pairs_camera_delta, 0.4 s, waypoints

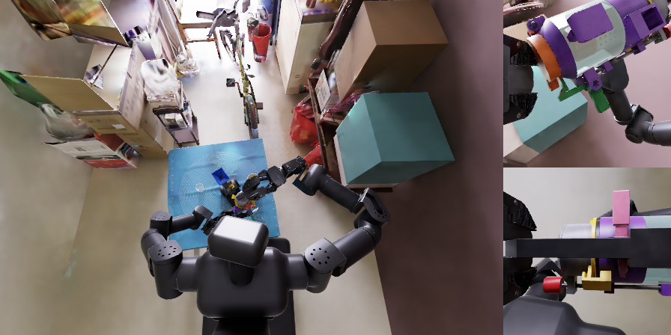R -19 103 852, -86 46 -21, 50 81 -29, 16. L -24 207 1088, 82 -50 -27, 56 80 22, 0. Camera 1341, -1 -35 -94

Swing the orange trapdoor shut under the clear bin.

R: position x=+1 y=+2 z=+7 rotation rx=-0.9 ry=+0.8 rz=+0.0 grip=-16 | L: position x=-10 y=-7 z=+21 rotation rx=+9.1 ry=-4.5 rz=+1.5
